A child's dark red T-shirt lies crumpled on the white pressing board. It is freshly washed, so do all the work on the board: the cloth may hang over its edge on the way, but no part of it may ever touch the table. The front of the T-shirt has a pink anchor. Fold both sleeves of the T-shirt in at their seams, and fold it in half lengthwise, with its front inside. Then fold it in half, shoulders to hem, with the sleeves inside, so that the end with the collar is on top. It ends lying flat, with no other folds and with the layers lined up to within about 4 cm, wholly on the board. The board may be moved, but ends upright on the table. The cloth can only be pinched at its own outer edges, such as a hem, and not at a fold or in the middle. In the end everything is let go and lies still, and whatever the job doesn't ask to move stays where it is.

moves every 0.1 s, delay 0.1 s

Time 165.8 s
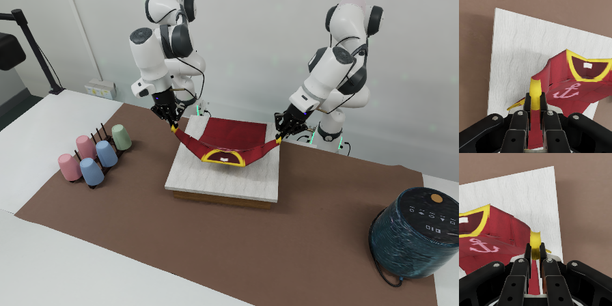C547 R448687454514599498406514530011e437626575 L543688438461592500408461498012e624625546

R500551447501500505490 L480547453502501488490
R501549452501500505490 L480546459502500488490
R501547457501501506490e497525453 L480544463502500488490
R502538465501501505490e497523461 L482536471502499490490
R503530471501502504490 L483528477502499493490
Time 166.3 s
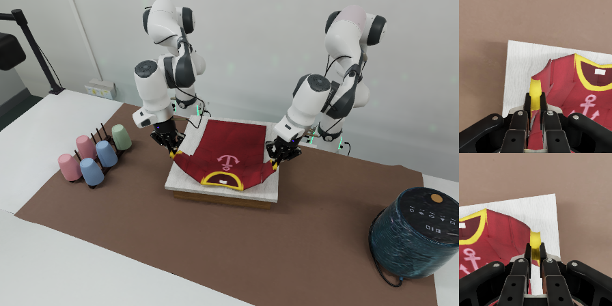C547 R446706438508600497404508527011e436632560 L539707423478598498402478500012e619624525

R503518479501503502490 L486516485502499496490
R503510485501504501490 L489508491502499498490
R504505489501504501490 L491502495
R504503491501503501490 L492501497
R504504492501503501490 L492501498
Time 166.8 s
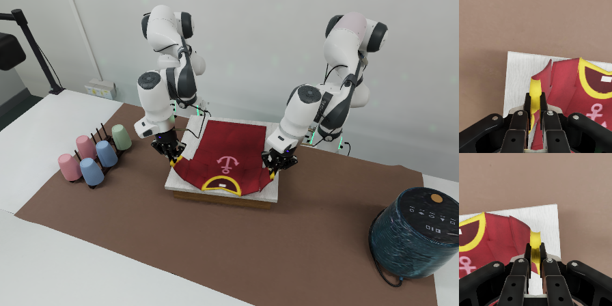C547 R446710434507600497404507527011e436635555 L538710419480598499402481501012e617625518

R504505492502503501490 L493502498502498498490
R503506493502503500490 L493503499
R502505495 L494503499
R501503497 L497503500
L499501500
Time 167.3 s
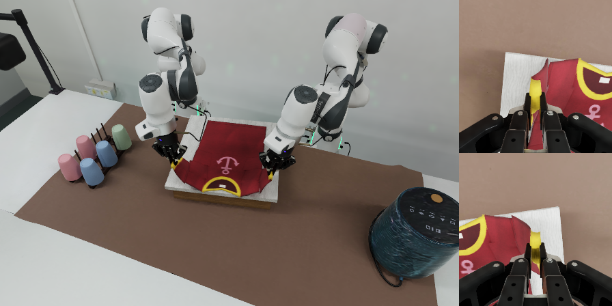C547 R447711432506600498405507530011e436637553 L536711419482598499402482499012e617626516

R500498501
R500497503 L501499502
R500498503 L501499502
R500499503 L501499502
R500499503 L501499502
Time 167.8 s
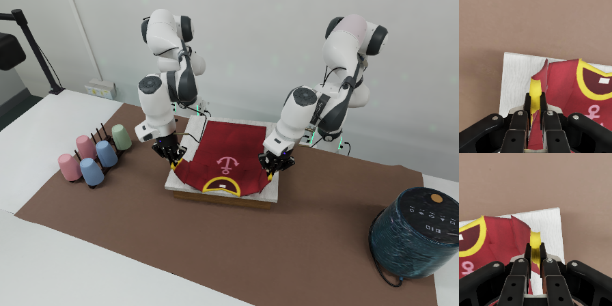C547 R447711432507600499405507530011e436637552 L535711419482598500402482499012e617626515

R500499503 L501499501
R500499503 L502499501
R500499503 L502499501
R500499503 L502499501
R501501503 L497501502500502500490
R501503503 L493503502500504499490
R502508503500500501490 L484507503500507498490
R503512502 L475511504500510498490
R506513501500499503490 L466517503500513499490
R509514499500497504490 L461521502501515499490
R515512496500495506490 L461525499502515501490
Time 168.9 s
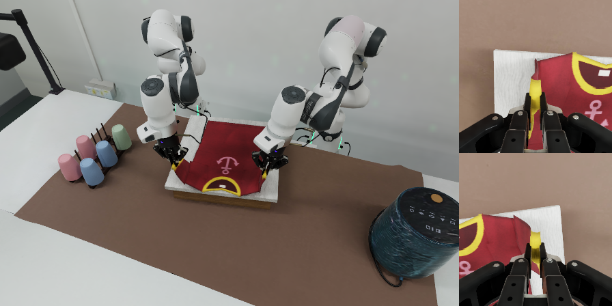C547 R448713433504600500404504529011e436637552 L529714422486599500401487509012e615627512

R519510494500494508490 L462527497502515503490
R523510492501493509490 L467528495502514505490
R526510491501492509490 L471528494501513506490
R527510489502491508490 L476526495501511506490
R527510487502491507490 L479523496501509506490
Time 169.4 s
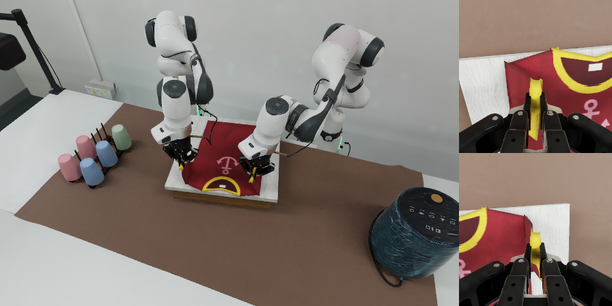C547 R456715434492600501402492519011e440639551 L519723423485599504404484523012e612630504

R524512486502492507490 L483519496501507506490
R523513486501492507490 L485516496501506506490
R520513486501493507490 L487512497501505506490
R518513488501494506490 L489509498502504507490
R514511489501496505490 L490507499502503507490
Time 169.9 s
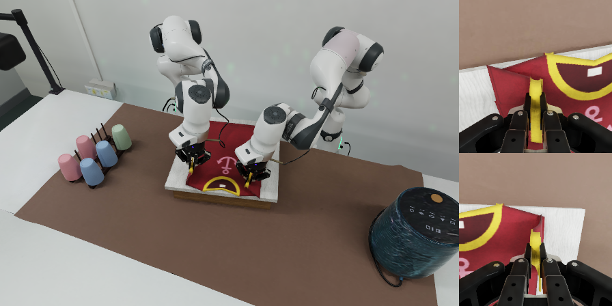C547 R463718432483599501402483509011e444642547 L517728422483598505406482527012e611632501

R511510490501497504490 L491506500502502506490
R507508490 L492505500502502506490
R504506491 L493505500502502506490
R502505491 L493505500502501505490
R502505492 L494505499501501505490
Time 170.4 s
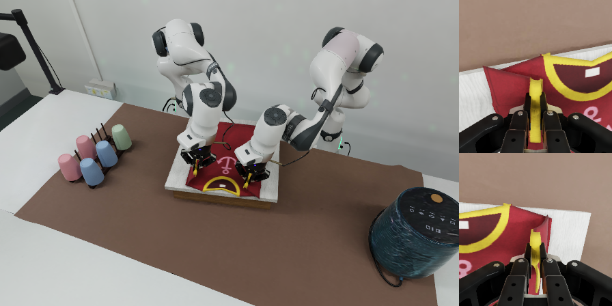C547 R466719431479598501402479506011e447644545 L515728422480598506406479528012e611632500

R502505493 L495505499501501504490
R502505493 L497504500501501503490
R502505493 L498502501
R502504495
R501502497
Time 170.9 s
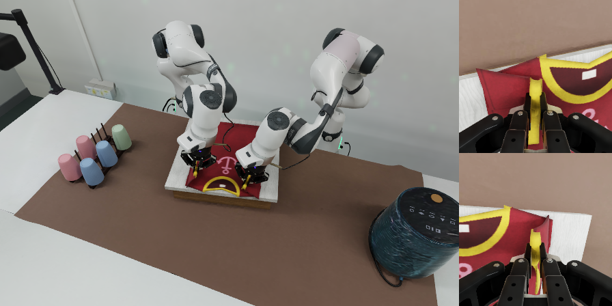C547 R467721430479598502402479506011e447645544 L514730422477597508407475529012e611632499

hold
hold
R499498501
R499499501
R499499502
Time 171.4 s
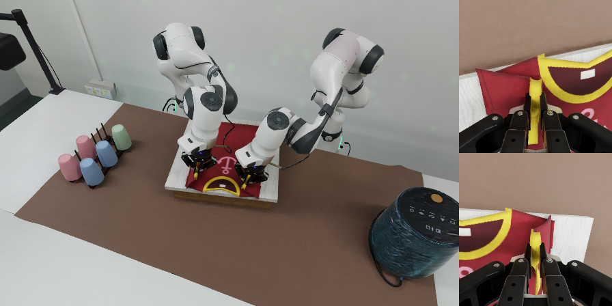C547 R467721429479598502402479506011e447646543 L514730422477597508408475529012e611632499

R499499502
R499499502
R500499502
R500499502
R500499502
R500499502
R499499502
R499499502500500500525 L501499500500500500525
R499500502500500500525 L501499500500500500525
R500500502500500500525 L501499500500500500525
R500500502500500500514 L501499500500500500516
R500500502
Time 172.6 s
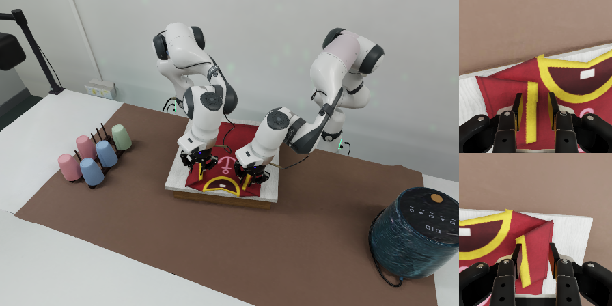C547 R467720429479598501402479506036e447646543 L514729422477597508408475529036e611632499

R500501502
hold
hold
hold
hold
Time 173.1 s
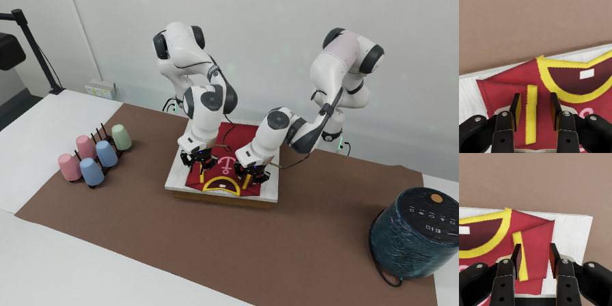C547 R467721430479598502402479506036e447645543 L514729422476597508408475529036e611632499

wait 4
R501494499 L501494500
R501488499 L502488500
R494479505 L500479503500500499500
R487473510500500498500 L497471505
R469474523501500496500 L483473516500498497500
R455478534501499494500 L469479525499497495500
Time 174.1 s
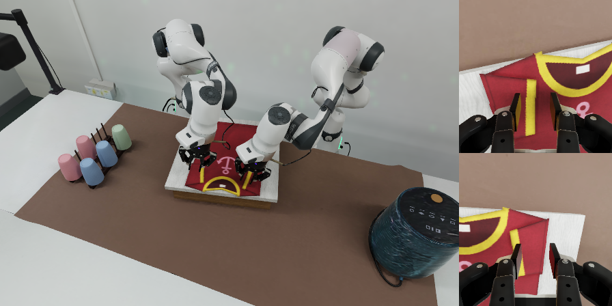C547 R464714431479598500403479507036e445642548 L514723423477597507408476530036e611631502

R443484545502499493500 L452490537499495493500
R437488550501498492500 L442499543498495491500
R438490554501498492500 L438504544498495491500
R440491554500497492500 L435507541498494491500
R442491553500497492500 L434510538499494491500
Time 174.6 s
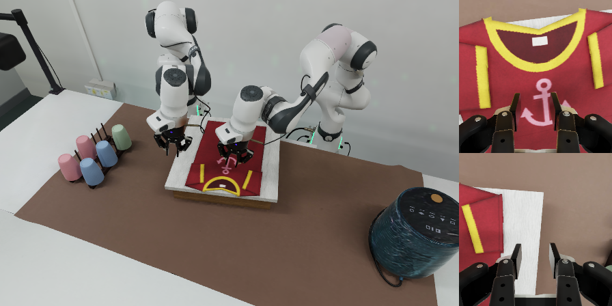C547 R439708446486599502401486508036e438631563 L497720443485599504405485526036e605632504

R444491551499497492500 L434511535499494491500
R444491550499497492500 L432511534498493491500
R445491548499497492500 L432512534498493491500
R447490545498497492500 L438514528497493492500
R449490542498497492500 L444517522497493493500
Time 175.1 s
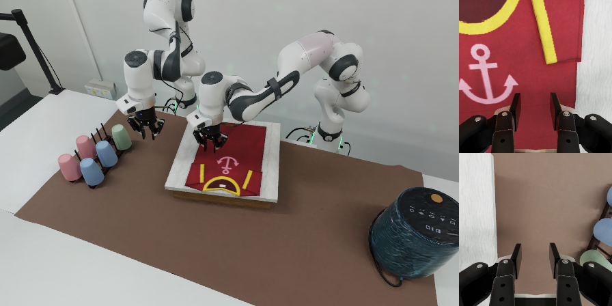C547 R414705465493600502401493509036e435624581 L475722462496600503403495522036e592640501

R461491533498497493500 L458522509497494495500
R471493525498497494500 L471526499498495496500
R488496513498496496500 L482528491498495498500
R499497504499496497500 L490528488498496498500
R506498498499496497500 L493525487497496499500
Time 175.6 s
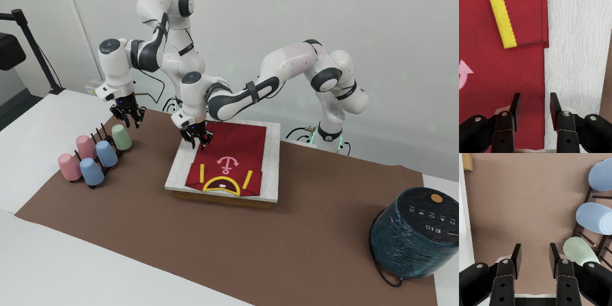C547 R401703476498600501400498509036e435623590 L466728468500600503402499520036e582647499

R507498495499497498500 L492522489496496500500
R506498495499497498500 L491518490496497500500
R506498495499497498500 L493516492496497500500
R505498495499497498500 L493514492496497500500
R503498496 L494512492496497500500
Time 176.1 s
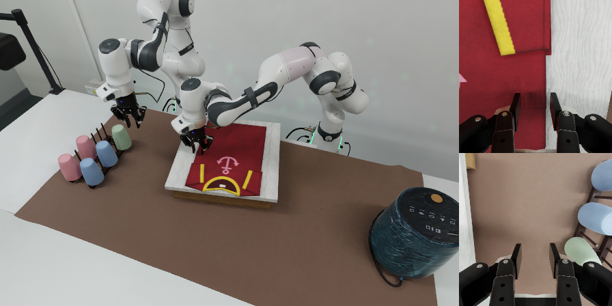C547 R402703476500600501400500507036e435623590 L466733467500600504402499520036e580649498

R500498497 L494510492496497499500
R499498498 L494510492496497499500
R498498498 L494510493496497499500
R499498498 L494510493496497499500
L493508494497497500500
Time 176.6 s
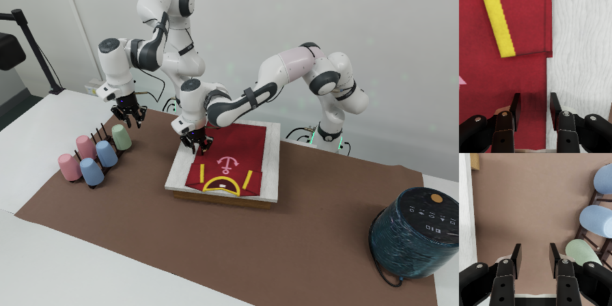C547 R402702475500600500400500506036e435623590 L466734466501600502402500519036e580650497

L494505496
L495502496
L497499497
L498498498
L500498500
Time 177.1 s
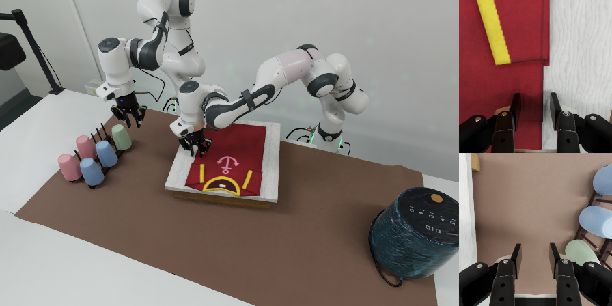C547 R402702475500600500400500506036e435623590 L464736465500600500401500517036e579651497

hold
hold
L502500501
hold
hold
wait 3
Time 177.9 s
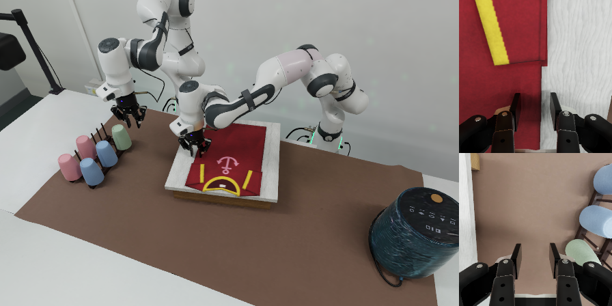C547 R402702475500600500400500506036e435623590 L464736465500600500401500517036e579651497

hold
hold
hold
L502500501500500499464
L502500501500500500464
L501500500500500500464
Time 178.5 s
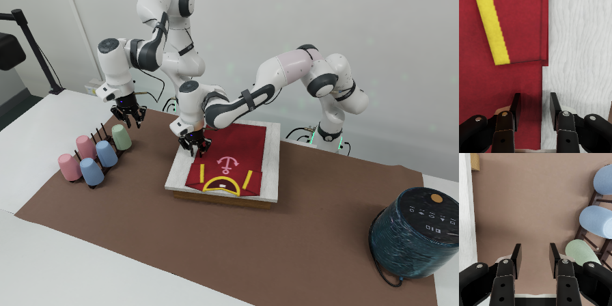C547 R402702475500600500400500506036e435623589 L464736465500600500401500517021e579651497

L500499500500500500479
L500499500500500500488
L500499500500500500488
L500499500500500500488
L500499500
L500499500
L500499500
L500499500
L500499500
L500499500
L500499500
L500499500
L502494500
L504488500
L509476499500501502490
L512467498
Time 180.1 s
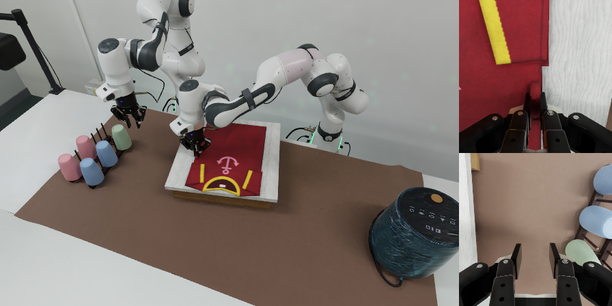C547 R402702475500600500400500506036e435623589 L465733465500600500401500517012e581649498

L521459498502501505490
L529456499503501508490
L538456499504502511490
L544457498504502513490
L550461498503502515490
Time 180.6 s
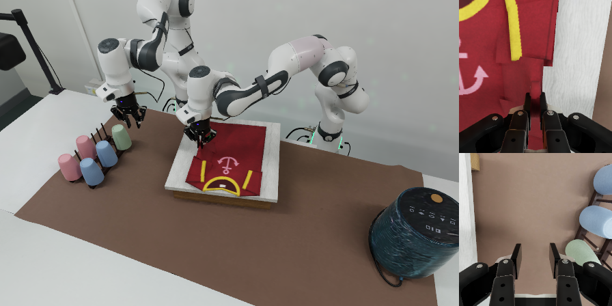C547 R402702475500600500400500506036e435623589 L472716462491600502402490515012e591640503

L553464498502502515490
L557469498501501516490
L559473498501501516490
L561480496500501516490
L563485494499500516490
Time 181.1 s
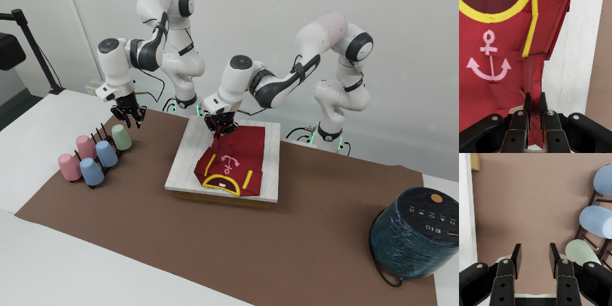C547 R402702475500600500400500506036e435623589 L490702460472596508406471515012e610627518

L564494492499500516490
L564502492499499516490
L560513492499499515490
L556522493499499514490
L549531494499500513490
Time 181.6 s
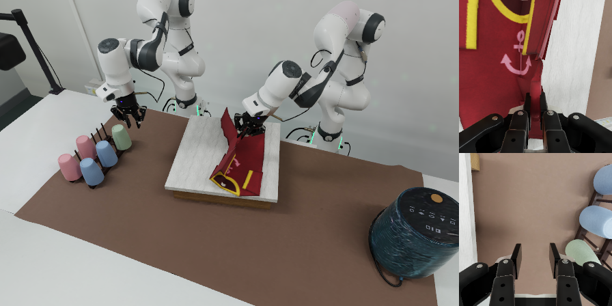C547 R402702475500600500400500506036e435623589 L511701457456589511412455514012e621624535

L542536495499500513490
L534538496498500512490
L528537497498500511490
L521535498498500510490
L517532499498500509490
